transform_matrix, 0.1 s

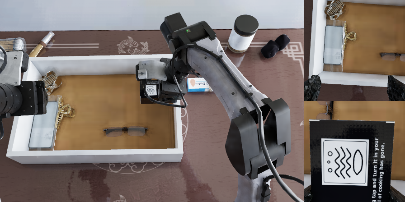R 356 -29 151, -4 35 -94, 100 0 -4, 57. L 272 273 309, 43 -1 -90, 1 -100 1, 74. Camera -4 -1 860, 42 0 -91, -5 -100 -2
right matrix: 0.017 0.999 -0.036 0.356 0.937 -0.003 0.350 -0.029 0.350 -0.040 -0.936 0.151; gripper: 0.057
left matrix: 0.902 0.010 0.431 0.272 0.014 -1.000 -0.005 0.273 0.431 0.011 -0.902 0.309; gripper: 0.074

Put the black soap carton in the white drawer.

right matrix: 0.038 0.999 0.003 0.372 0.941 -0.037 0.336 -0.002 0.336 -0.010 -0.942 0.130; gripper: 0.052
left matrix: 0.903 0.010 0.430 0.272 0.014 -1.000 -0.005 0.273 0.430 0.010 -0.903 0.309
